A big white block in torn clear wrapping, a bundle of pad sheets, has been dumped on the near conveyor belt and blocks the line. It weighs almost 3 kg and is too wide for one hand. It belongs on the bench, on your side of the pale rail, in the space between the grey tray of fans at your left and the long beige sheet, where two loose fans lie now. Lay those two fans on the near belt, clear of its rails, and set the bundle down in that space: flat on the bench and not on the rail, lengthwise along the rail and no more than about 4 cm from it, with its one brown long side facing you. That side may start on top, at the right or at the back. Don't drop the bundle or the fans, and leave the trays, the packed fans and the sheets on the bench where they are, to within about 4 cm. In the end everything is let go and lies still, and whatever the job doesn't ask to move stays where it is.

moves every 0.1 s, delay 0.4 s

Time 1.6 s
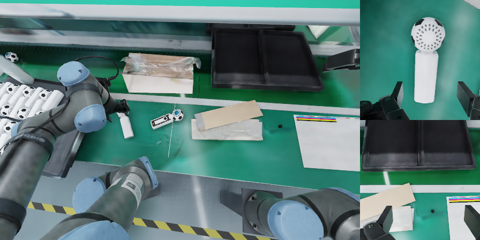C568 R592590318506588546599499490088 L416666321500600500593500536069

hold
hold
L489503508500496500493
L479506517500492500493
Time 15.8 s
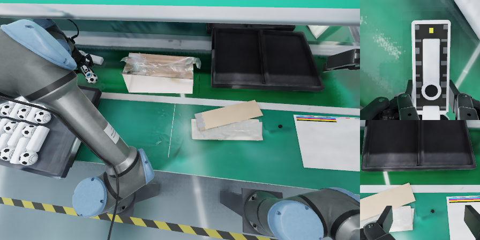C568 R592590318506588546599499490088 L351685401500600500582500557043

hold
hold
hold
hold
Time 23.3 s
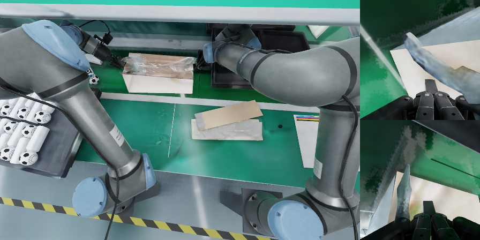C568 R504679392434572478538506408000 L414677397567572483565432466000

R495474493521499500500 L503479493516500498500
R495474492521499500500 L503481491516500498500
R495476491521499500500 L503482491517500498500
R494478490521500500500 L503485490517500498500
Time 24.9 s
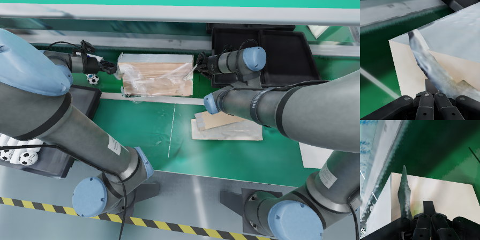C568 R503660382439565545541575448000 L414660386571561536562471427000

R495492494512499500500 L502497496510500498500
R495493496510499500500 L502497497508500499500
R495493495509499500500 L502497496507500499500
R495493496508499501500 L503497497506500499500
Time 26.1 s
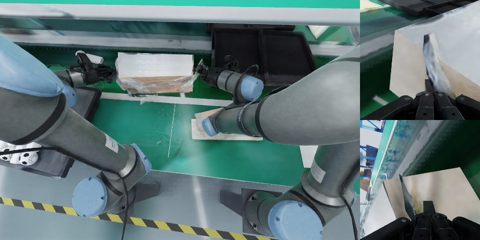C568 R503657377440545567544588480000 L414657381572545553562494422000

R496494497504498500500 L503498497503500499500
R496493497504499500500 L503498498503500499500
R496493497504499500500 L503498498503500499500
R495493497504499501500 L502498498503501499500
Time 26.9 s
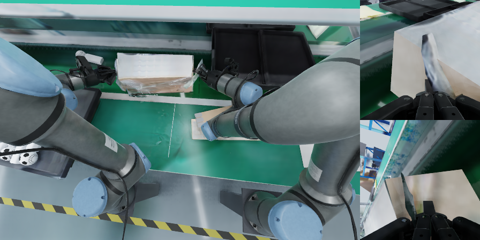C568 R503656376441540570544589487000 L414657380572541556562499421000

R495495499 L502500500
R495494499 L502500500
R496494499 L503500500
R496494499 L503500500
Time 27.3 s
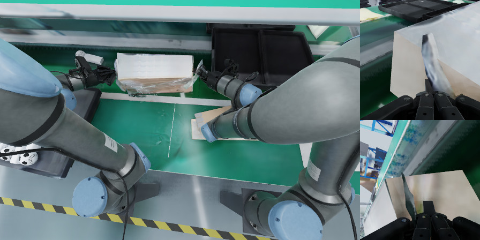C568 R503656375441539571544589489000 L414656379572540556561500421000

R496494499 L503500500
R496494499 L503500500
R496494499 L503500500
R496494499 L503500500
R496494499 L503500500
R496494499 L503500500
R492493495 L499499496501500499500
R488493490502498501500 L495498492501499500500
R484492486502498502500 L492498488
R484492486501498502500 L492498488
R485492486 L492498488
R485492486 L492498488499500501500
R485493486501498502500 L491498488
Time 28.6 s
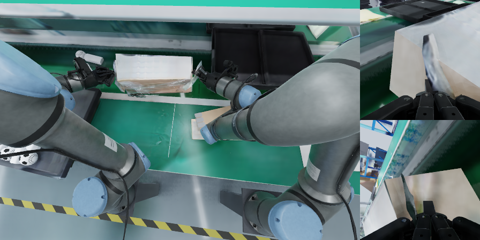C568 R502656374441539571545589489000 L413656378572540557562501421000

R487492489502498502500 L493499491
R488492489502498502500 L495499490
R489494487 L495499490500500500500
R487494485 L493499487
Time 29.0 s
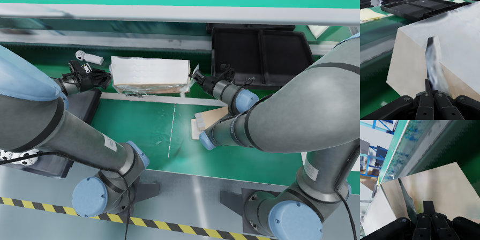C568 R497655368440538570544589489000 L409655374571541557562501422000

R487493484501498502500 L494500487500499501500
R487493485 L494500486
R488493484 L494500486
R487493485 L494500486499500500500
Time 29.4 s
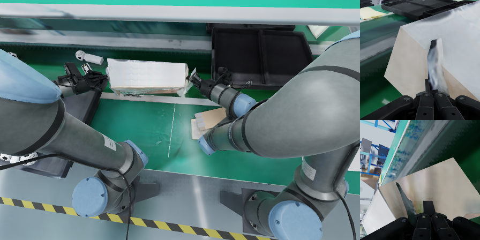C568 R495655365439537570543590490000 L406654371571541557562502422000

R490493488 L496500490
R491494488501498502500 L497500489
R492494486501498502500 L498500488500500501500
R491494483501498502500 L497500485
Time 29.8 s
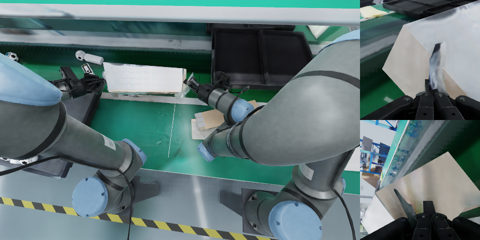C568 R491654359438537569543590491000 L403654366569542558563503423000

R491495483 L498500485499499501500
R491494484501498502500 L497501484
R491494484 L497501484
R491494484501498502500 L497501484500500500500
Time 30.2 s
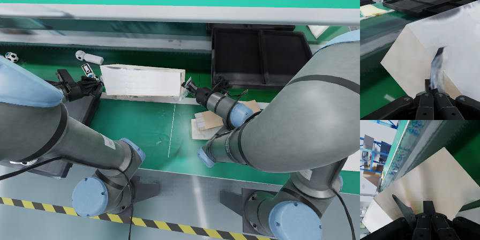C568 R489654355437536569542590491000 L401654362569543559564503423000

R493495488 L499501489
R494494487 L501501488500500501500
R495494486501499502500 L502501487
R495494482501499503500 L502501483499500501500
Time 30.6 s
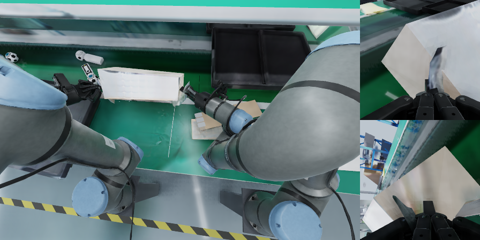C568 R487654349436536568542591492000 L399653357567544559565504424000

R495495483501498503500 L502501484
R494496482 L502500484499499500500
R495497483 L502501484
R491494478501498502500 L500500485
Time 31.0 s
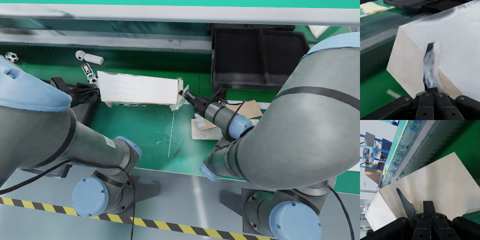C568 R486654344436535568541591492000 L398653352566545560565505424000

R496494488 L502500488499500500500
R497494489 L503500489
R498494490501499502500 L504500490
R498495489 L505501490500500500500
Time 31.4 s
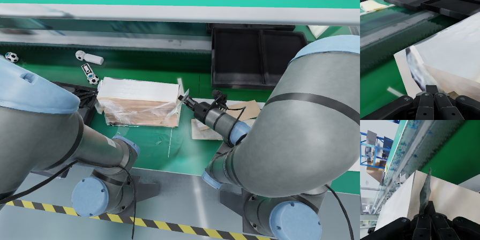C568 R486654338434535567540591492000 L397653347565546560566506425000

R498495490 L505500491
R498497491500499502500 L505500491
R498496491 L504500491
R498496492 L504501492
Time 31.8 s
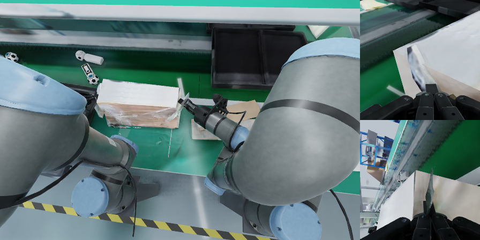C568 R486654335434534567540591493000 L397653344565547560566506425000

R498496492 L504501493
R498495494 L504500494499499500500
R498496495 L504500495
R497495495 L504500495
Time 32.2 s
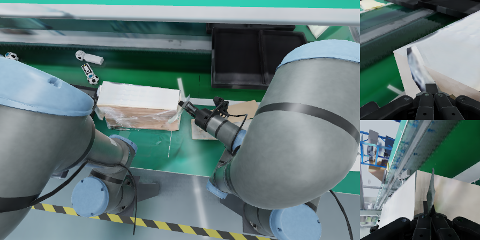C568 R486654332433533567539592493000 L398653341564547561566507425000

R497495495501498502500 L503501495
R497496495 L504501495
R498496496 L504501496
R498497497 L504501496
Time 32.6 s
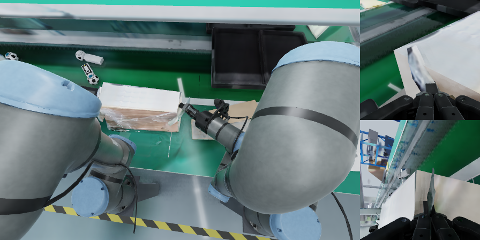C568 R486654329433534567539592493000 L398653339563548561567507426000

R498496497 L504500496
R497496496 L504500496
R497496496 L504500496
R497496496 L504501496
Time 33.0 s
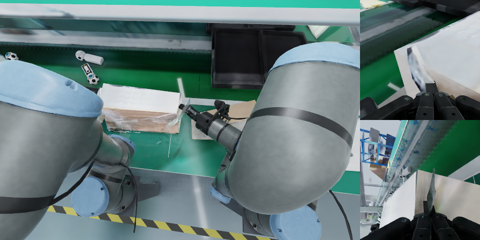C568 R486653328432533566538592493000 L399653338563548561567507426000

R498496497 L504501496
R498496497 L504501496
R497496497 L504501496
R497496496 L504501496
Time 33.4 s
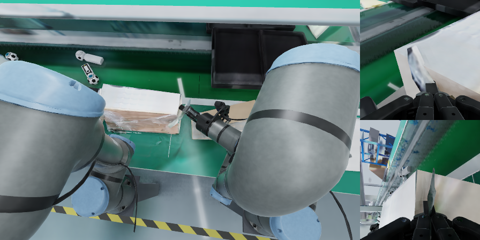C568 R486654327432533566539592493000 L399653337563548561567507426000

R497496496 L504500497
R498496497 L504500497
R497496499 L504500498
R497496499 L504501499
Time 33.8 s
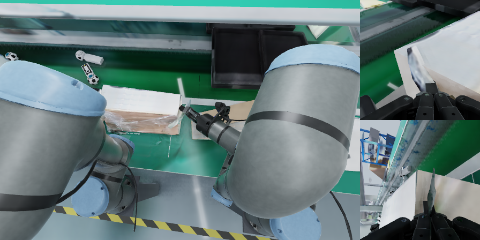C568 R486653326432533566538592493000 L399653336563548561567507426000

R497496499 L504501499
R497497500 L503501499
R497496500 L503501499
R497496500 L503501499
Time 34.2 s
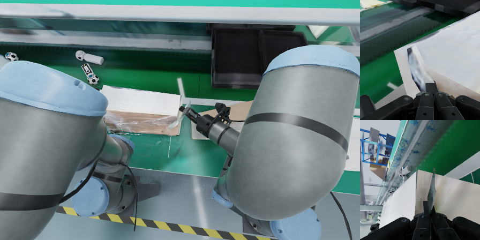C568 R487653325432533566538592493000 L399653335563548561567507426000

R497497499 L504500499
R497497499 L504500499
R497496499 L504500499
R497497500 L504501499
R497497500 L504501499
R497497500 L503501499
R497497499 L503501499
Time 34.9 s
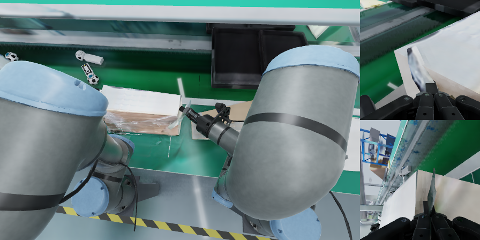C568 R487653325432533566538592493000 L399653335563548561567507426000

R497497499 L504501499
R497497499 L504500499
R497497500 L504500499
R498500505 L504504503500500499500
R499503511500498501500 L505507507
R500508515 L506512509500499499500
R501514515500498500500 L507515508
R500500500 L500500500500500500500
R500500500500500500500 L500500500500500500500
R498498500 L496496498
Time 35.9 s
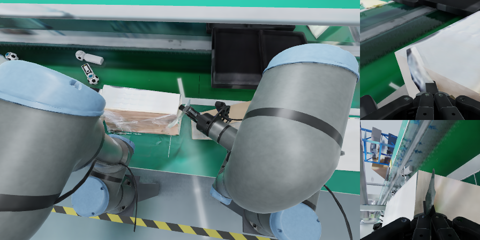C568 R486653327431532565537593494000 L399654337562548562567508427000

R498497499 L496502501
R501497499 L496499498
R502497500 L498500499
R503498500
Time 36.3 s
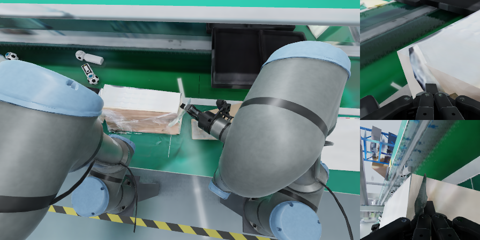C568 R488655329431532565537593494000 L398655338561548563568509427000

R502498500
R502498499
R502499499
hold
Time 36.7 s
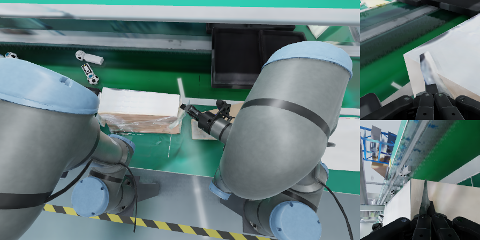C568 R488655329431532565537593494000 L397655338561548563568509427000

hold
hold
hold
R501506495500501500500 L497509498499502499500
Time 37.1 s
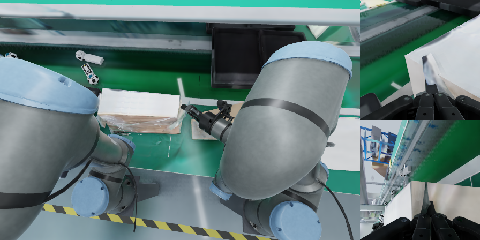C568 R488655328431532565537593494000 L397655338561548563568509427000

R502513490500503500500 L494518496498504498500
R501521490 L495524497499503499500
R500522496 L499523498
R500515500 L502514500
R500507500 L501506500
hold
